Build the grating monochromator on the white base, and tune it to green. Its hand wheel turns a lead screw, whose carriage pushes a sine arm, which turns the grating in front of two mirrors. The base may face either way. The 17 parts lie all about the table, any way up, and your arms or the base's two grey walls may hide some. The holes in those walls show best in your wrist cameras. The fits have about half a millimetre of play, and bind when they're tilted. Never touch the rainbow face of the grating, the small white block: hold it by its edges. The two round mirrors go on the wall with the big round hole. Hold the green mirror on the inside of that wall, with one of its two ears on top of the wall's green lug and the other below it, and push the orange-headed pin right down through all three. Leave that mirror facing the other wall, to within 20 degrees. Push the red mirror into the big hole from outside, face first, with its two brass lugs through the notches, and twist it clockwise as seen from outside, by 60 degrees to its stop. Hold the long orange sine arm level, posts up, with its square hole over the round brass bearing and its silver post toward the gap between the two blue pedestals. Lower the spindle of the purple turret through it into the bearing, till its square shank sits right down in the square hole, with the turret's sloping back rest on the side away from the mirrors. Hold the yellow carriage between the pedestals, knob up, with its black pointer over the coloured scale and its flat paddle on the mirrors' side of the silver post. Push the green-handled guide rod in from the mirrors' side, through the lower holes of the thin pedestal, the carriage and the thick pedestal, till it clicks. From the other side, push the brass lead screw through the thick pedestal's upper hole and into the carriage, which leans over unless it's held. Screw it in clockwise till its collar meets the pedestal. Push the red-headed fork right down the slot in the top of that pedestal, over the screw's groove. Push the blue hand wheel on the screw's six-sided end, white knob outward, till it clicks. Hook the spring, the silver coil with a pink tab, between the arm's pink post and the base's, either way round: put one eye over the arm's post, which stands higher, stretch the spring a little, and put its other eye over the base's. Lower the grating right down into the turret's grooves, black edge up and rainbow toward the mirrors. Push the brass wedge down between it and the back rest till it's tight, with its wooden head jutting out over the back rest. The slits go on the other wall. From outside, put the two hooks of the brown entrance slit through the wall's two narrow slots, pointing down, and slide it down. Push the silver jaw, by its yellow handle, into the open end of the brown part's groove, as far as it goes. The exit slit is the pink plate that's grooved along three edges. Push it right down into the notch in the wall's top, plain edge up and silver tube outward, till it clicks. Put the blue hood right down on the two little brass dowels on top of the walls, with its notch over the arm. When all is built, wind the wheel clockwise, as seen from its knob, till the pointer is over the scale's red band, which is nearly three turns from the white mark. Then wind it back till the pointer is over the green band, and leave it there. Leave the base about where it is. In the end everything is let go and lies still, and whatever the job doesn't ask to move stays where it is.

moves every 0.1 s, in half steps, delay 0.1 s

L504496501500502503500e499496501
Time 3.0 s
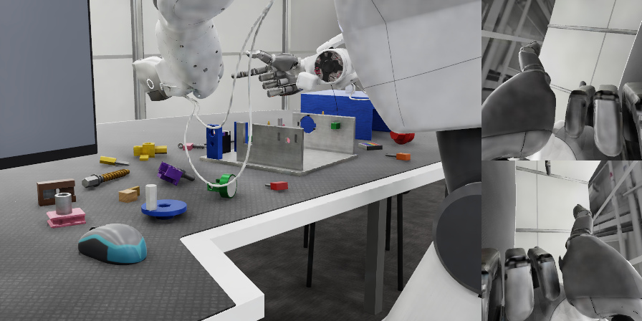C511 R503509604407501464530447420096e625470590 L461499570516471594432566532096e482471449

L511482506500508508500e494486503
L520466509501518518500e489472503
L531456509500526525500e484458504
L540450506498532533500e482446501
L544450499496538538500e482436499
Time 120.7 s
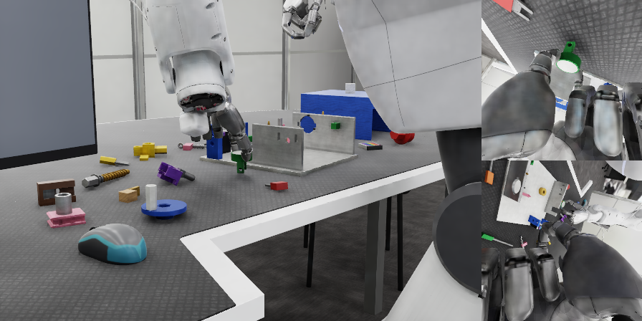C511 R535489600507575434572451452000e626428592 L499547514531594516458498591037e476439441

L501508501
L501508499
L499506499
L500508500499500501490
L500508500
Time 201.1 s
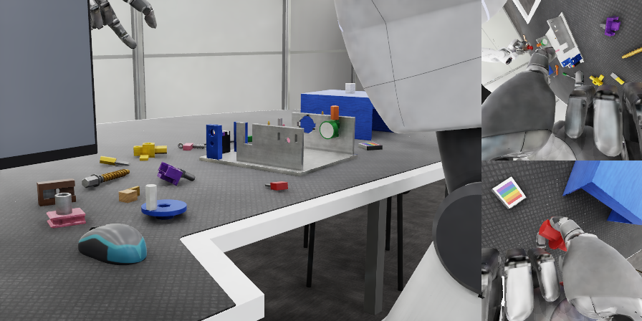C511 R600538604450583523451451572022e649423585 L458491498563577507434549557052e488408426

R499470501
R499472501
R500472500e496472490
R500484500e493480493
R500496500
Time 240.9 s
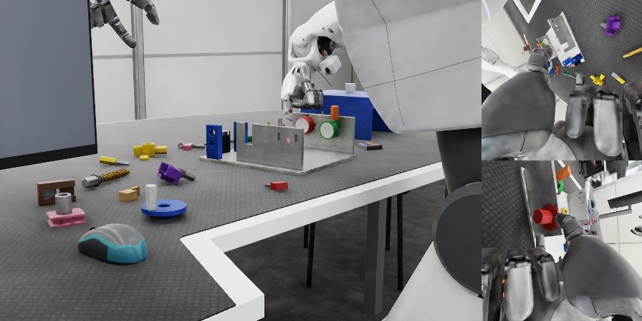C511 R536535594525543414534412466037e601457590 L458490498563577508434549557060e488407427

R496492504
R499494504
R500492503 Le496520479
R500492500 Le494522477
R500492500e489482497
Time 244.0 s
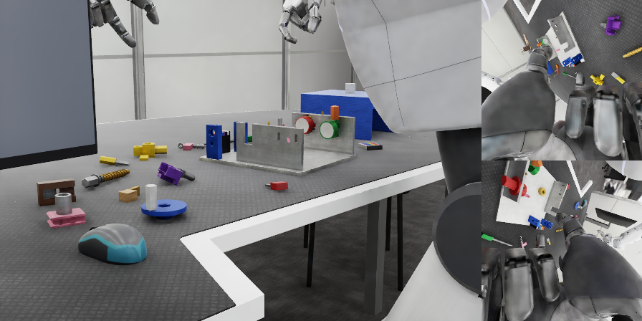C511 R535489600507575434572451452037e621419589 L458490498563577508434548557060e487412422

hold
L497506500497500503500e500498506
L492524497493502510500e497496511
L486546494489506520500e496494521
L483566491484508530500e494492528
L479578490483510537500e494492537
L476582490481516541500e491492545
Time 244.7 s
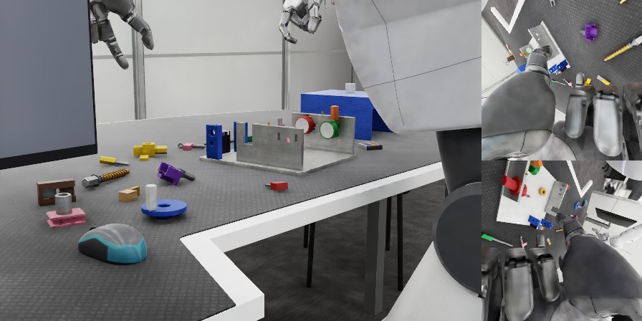C511 R535489600507575434572451452037e621419589 L454502497548588497428541556060e486411427

L479584493484520544500e491496554
L484582499490524544500e491498557
L494576506493530541500e491502562
L507570513497532537500e493506564
L520564520503534531500e494510562
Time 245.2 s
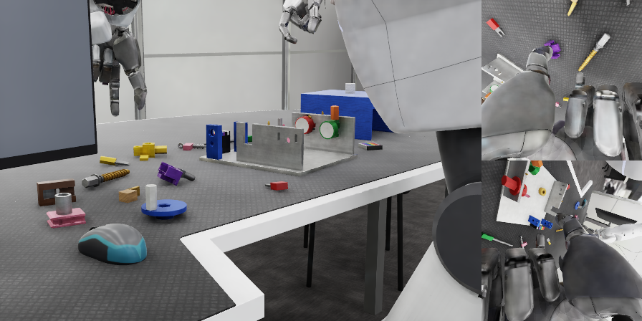C511 R535489600507575434572451452037e621419589 L450523496507598482430518569060e484411441

L534558526508534525500e496514561
L547550527511532517500e498516558
L556542526513530510500e498516552
L558534521513526504500e500516545
L552528516511520500500e501514538
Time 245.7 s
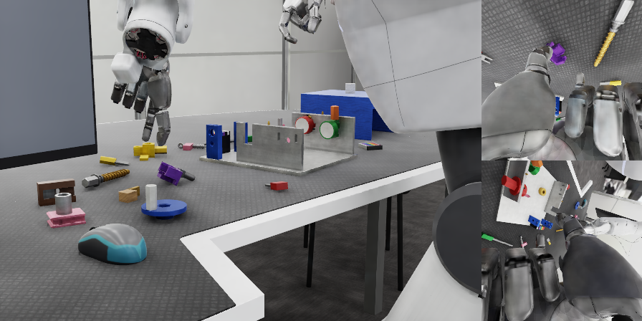C511 R535489600507575434572451452037e621419589 L461537503485599493451499587060e483414455

L542520511508514500500e501512527
L528510506504508499500e501506516
L510502501e501502507
hold
hold
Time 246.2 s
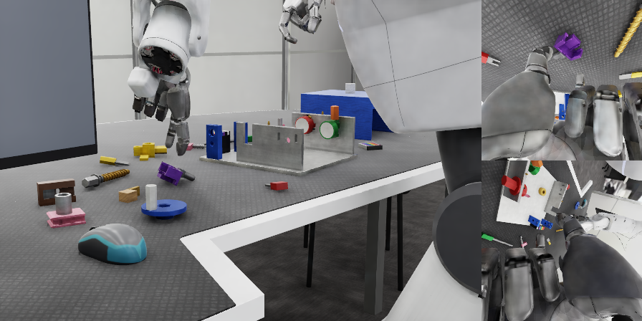C511 R535489600507575434572451452037e621419589 L468540505485599499459495591060e483417461

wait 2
L500508500
L500516500
L500516500
L499512501
L499512501
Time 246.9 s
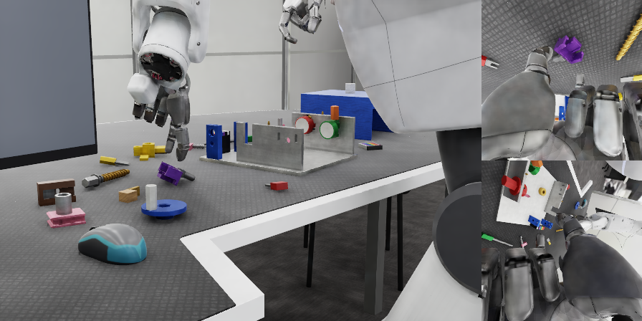C511 R535489600507575434572451452037e621419589 L468543504485599499459495591060e483419462

L500512500499502501500e493514490
L500510500e493512487
L499510499
L499510499
L499508499
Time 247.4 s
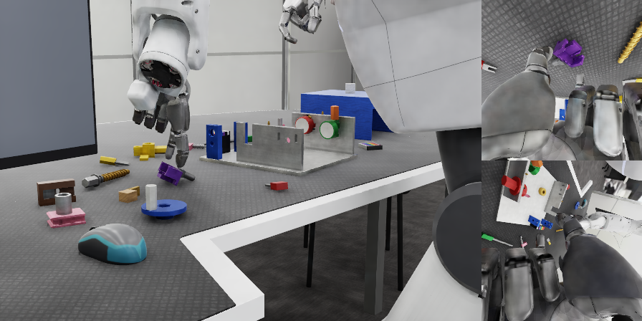C511 R535489600507575434572451452037e621419589 L468546505485599498460495591060e481422461

L499504501
L499504501
L500508500
L500508500
L500508500
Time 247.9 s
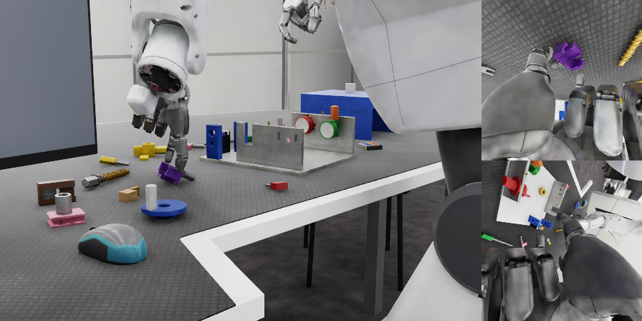C511 R535489600507575434572451452037e621419589 L467548504485599498460495591060e481423461

L499508501e494510489
L499508501e494512489
L497508497
L499508499
L500506500
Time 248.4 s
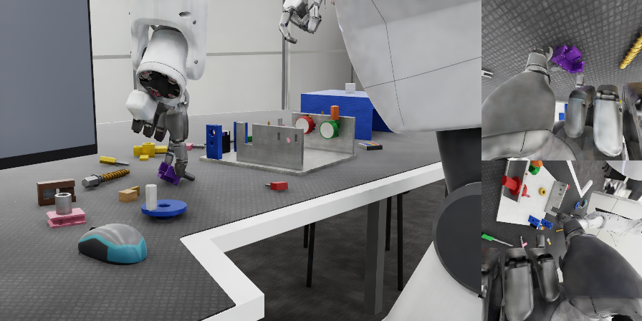C511 R535489600507575434572451452037e621419589 L467550504485599498460495591060e480425460

hold
hold
hold
L500498500500500500472
L500500500500500500472
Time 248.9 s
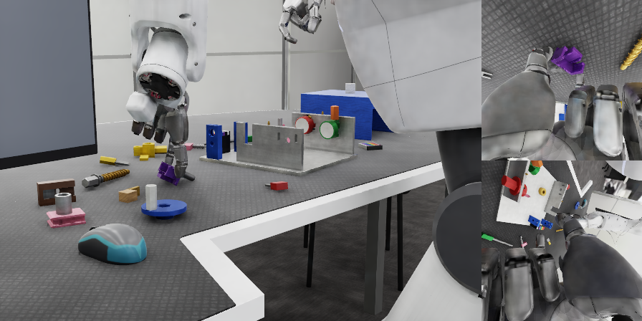C511 R535489600507575434572451452037e621419589 L467550504485599498460495591054e480426460

L500500500500500500488
L500500500500500500491
L500500500500500500491
L500500500500500500491
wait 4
R500498500500500500488 L500488500
R500498500500500500488 L500476500
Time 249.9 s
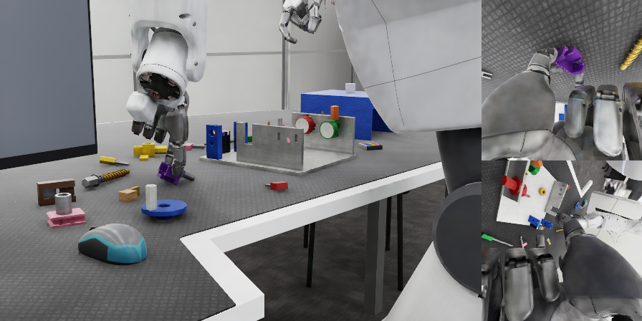C511 R535489600507575434572451452035e621419589 L467550504485599498460495591046e480425460

R500498500500500500495 L497470500
R500496500 L499472499
R500494500 L500472500
L500480500
L499480499
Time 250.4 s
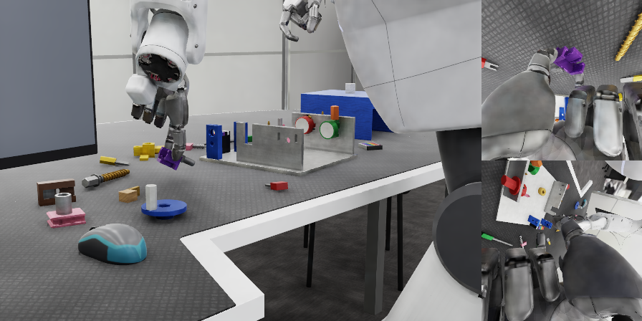C511 R535489600507575434572451452027e621419589 L467543505485599499460495591046e481419458

L499476499
L499474501
L500476500
L499478499
Re506508503 L499480499
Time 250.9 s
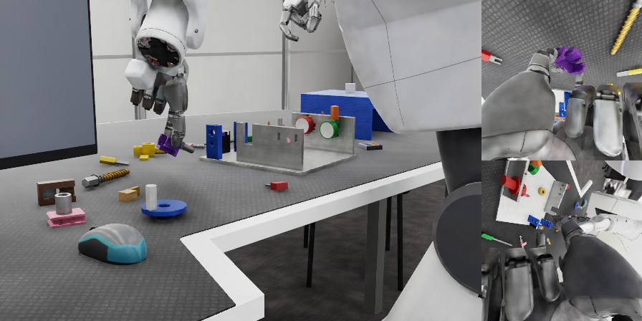C511 R535488600507575434572451452027e622419589 L467537505485599499460495591046e483415455

Re507510504 L500486500
L500488500
L500486497
L499486499
L500488500
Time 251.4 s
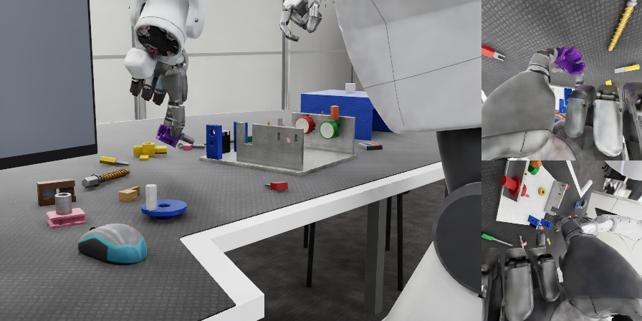C511 R535488600507575434572451452027e622420590 L467533505485599499460495591046e484411454

L501490499
L500492500
L499492499
L499492499
L500492500
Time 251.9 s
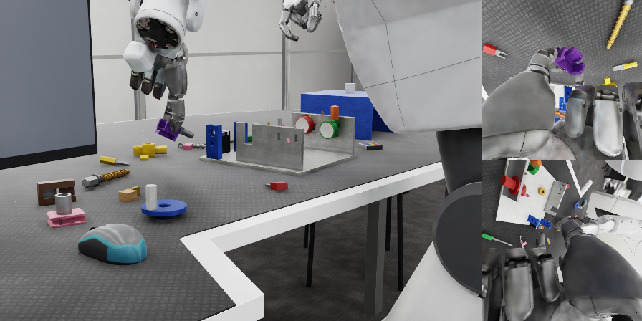C511 R535488600507575434573451452027e622420590 L467530505485599499460495591046e485409452

L501492499
L501492499
L500494500
L499494499
L499492499
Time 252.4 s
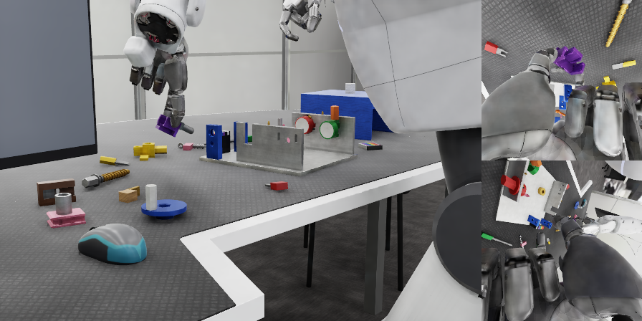C511 R535488600507575434573451452027e622420590 L467528505485599499460495591046e486408452

L500492500
L500492500
L500494497
hold
hold
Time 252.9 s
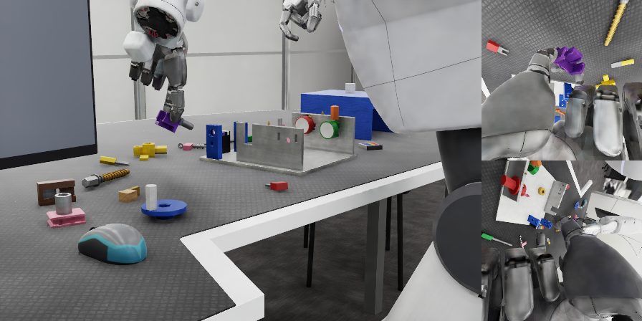C511 R535488600507575434573451452027e622420590 L467527504485599499460495591046e486407451

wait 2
L506502506501498499490e497504500
L517504520506494492490e493510499
L535508538511488483490e487520499
L551508554514482475490e483530497
L563506567518476468490e480540494
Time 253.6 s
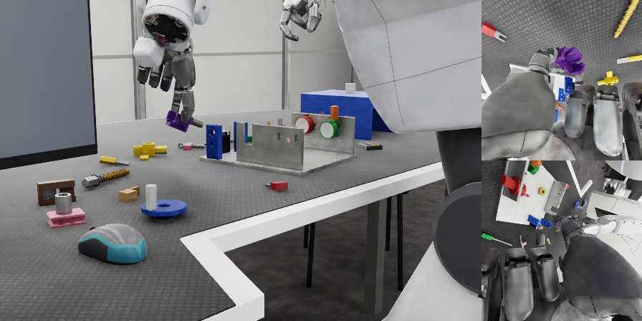C511 R535488600507575434573451452027e622420590 L473527511494600504453494588046e485410450

L570502574520472460490e479546493
L572494578521468456490e477552491
L572484581520464452490e479556487
L566474578519460448490e480558483
L556466571517458443490e485558479
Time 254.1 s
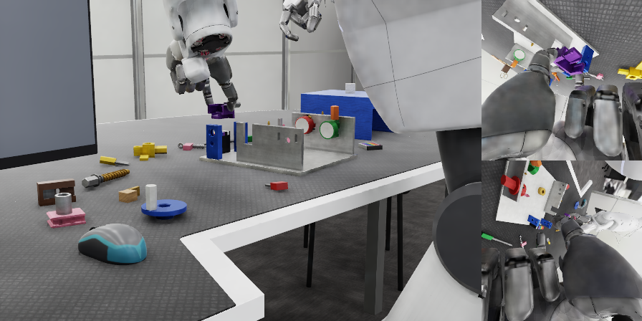C511 R535488600507575434573451452027e622420590 L492525532529592526428503569046e479423448

L544460564517458443490e487556476
L531456557514460443490e490554476
L518452547513462445490e493550473
L507452538511466449490e497544472
L498456530509470455490e499538473
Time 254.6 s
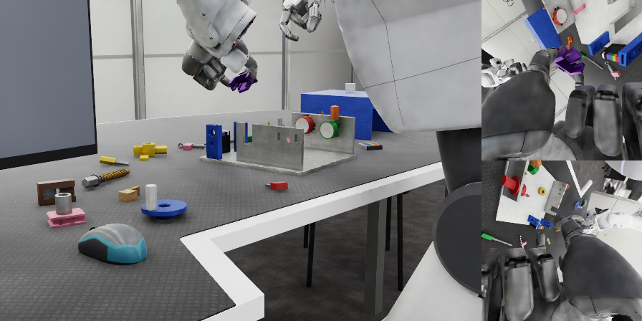C511 R535488600507575434573451452027e622420590 L501513548556563554417537542046e477436442

L494460523507474462490e500532477
L490468516507478467490e500524480
L490476510504484476490e501518484
L494486506501492487490e501510490
Le500504497
